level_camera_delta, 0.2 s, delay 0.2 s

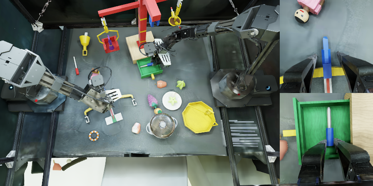R 66 799 415, -46 88 -14, -28 1 96, 14. L -178 811 237, -17 86 48, 94 -2 35, 39. Camera 828, 0 96 29, 100 0 0

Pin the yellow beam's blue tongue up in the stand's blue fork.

R500503498500499499486 L497505501500500502461
